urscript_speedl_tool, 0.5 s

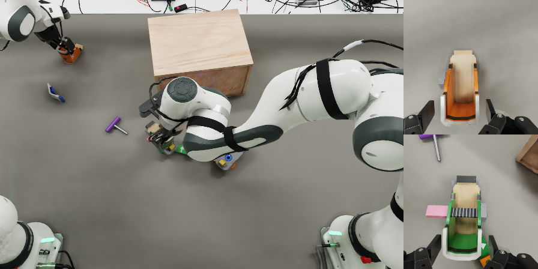R -97 924 392, -18 98 7, 70 8 71, 70. L -548 965 793, 4 99 13, 94 0 -35, 74. Camera 1028, 2 92 40, 100 -2 0

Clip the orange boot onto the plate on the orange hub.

speedl(in_tool([0.000, -0.001, -0.001, 0.01, 0.00, 0.00]), a=5) # right
rq_move(55) # right
speedl(in_tool([0.002, 0.002, 0.001, 0.01, 0.00, 0.00]), a=5) # left
rq_move(43) # left
